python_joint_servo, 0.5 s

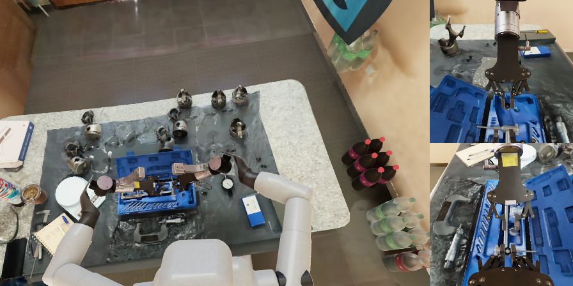R joints 70 22 -95 -73 53 10 38, 430 118 112, -5 82 -58, 100 6 0, 10. L joints -36 55 49 -78 -32 3 -65, 433 179 98, 9 -82 -57, -99 -11 0, 18. Camera 43 -41 1264, 45 -3 -89, -10 -99 -2
right.servo_j([1.215, 0.390, -1.652, -1.268, 0.928, 0.171, 0.662])
right.gripper.move(0.010)
left.servo_j([-0.625, 0.959, 0.849, -1.361, -0.554, 0.048, -1.137])
left.gripper.move(0.018)

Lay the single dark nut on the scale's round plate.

right.servo_j([1.221, 0.298, -1.640, -1.130, 0.908, 0.141, 0.757])
right.gripper.move(0.000)
left.servo_j([-0.661, 0.976, 0.909, -1.359, -0.587, 0.034, -1.117])
left.gripper.move(0.019)
